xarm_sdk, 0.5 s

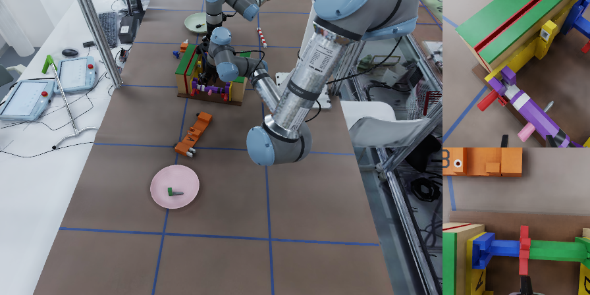R 463 -123 144, 0 1 -100, -99 16 0, 0. L 476 102 140, 20 -25 -95, -81 -59 -1, 46. Camera 377 1112 1026, 3 -58 -82, -100 -4 0
right.set_servo_cartesian([463.0, -122.8, 144.5, 179.9, 0.3, -99.2])
right.set_gripper_position(5)
left.set_servo_cartesian([476.1, 101.7, 139.5, -179.2, -18.4, -54.1])
left.set_gripper_position(444)

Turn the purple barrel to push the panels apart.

right.set_servo_cartesian([462.5, -125.1, 143.2, 179.8, 0.2, -99.2])
right.set_gripper_position(4)
left.set_servo_cartesian([461.0, 81.1, 140.9, -179.1, -10.2, -39.0])
left.set_gripper_position(448)
